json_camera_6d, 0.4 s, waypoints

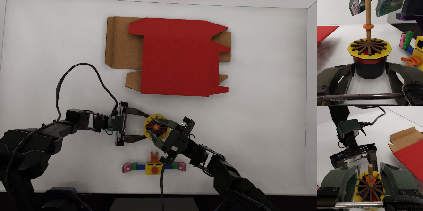R -8 69 718, -77 -42 48, 52 -85 8, 34. L -41 74 818, 95 13 27, -11 99 -6, 62. Camera 854, 1 -7 -100
{"right": {"position": [-0.008, 0.069, 0.718], "rotation": [-0.374, -0.313, -0.873, 0.518, -0.851, 0.083], "gripper": 0.034}, "left": {"position": [-0.041, 0.074, 0.818], "rotation": [0.276, -0.031, -0.961, -0.114, 0.991, -0.065], "gripper": 0.062}}

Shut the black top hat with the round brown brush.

{"right": {"position": [-0.007, 0.070, 0.715], "rotation": [-0.581, -0.425, -0.694, 0.520, -0.850, 0.086], "gripper": 0.035}, "left": {"position": [-0.043, 0.072, 0.818], "rotation": [0.276, -0.035, -0.960, -0.110, 0.992, -0.068], "gripper": 0.021}}
